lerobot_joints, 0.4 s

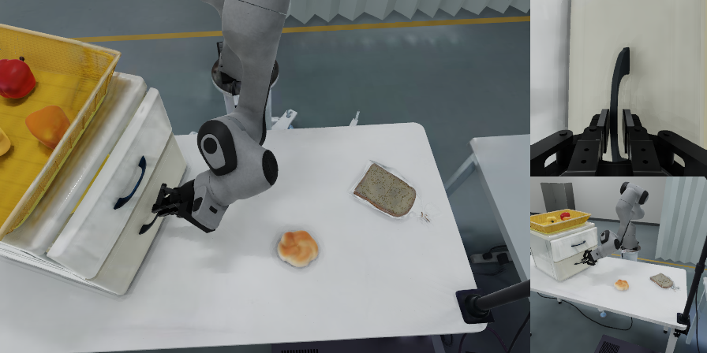R joints 22 39 -36 -115 -53 134 8, 545 -275 98, -11 -83 -55, -25 -51 82, 13. Camera 939 -54 862, -50 5 -87, 16 99 -3
{"j1.pos": 21.9, "j2.pos": 39.0, "j3.pos": -35.7, "j4.pos": -115.2, "j5.pos": -52.7, "j6.pos": 134.0, "j7.pos": 8.0, "grip.pos": 15}

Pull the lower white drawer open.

{"j1.pos": 21.9, "j2.pos": 39.2, "j3.pos": -35.3, "j4.pos": -114.5, "j5.pos": -52.3, "j6.pos": 133.6, "j7.pos": 7.7, "grip.pos": 0}
